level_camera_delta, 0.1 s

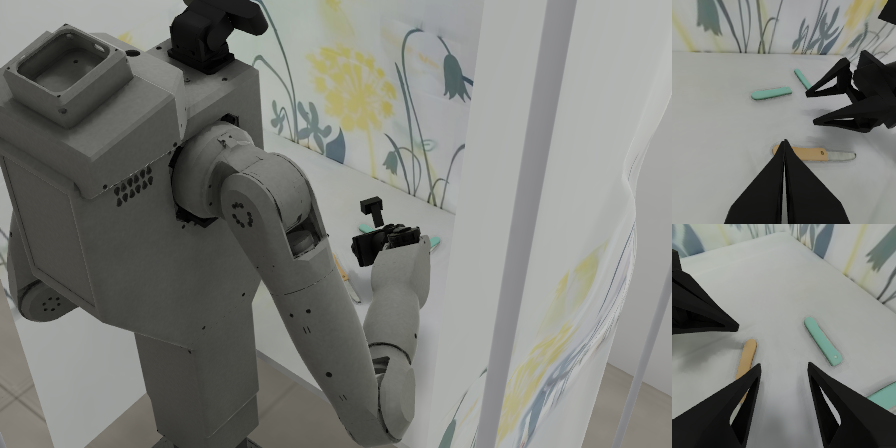R 67 1498 1587, -38 62 68, 89 4 46, 56. L -29 1495 1609, 84 49 22, 39 -28 -88, 1. Camera 1554, 0 67 74, 100 0 0

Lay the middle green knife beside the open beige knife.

R512498520501490500502 L500500500500500500499
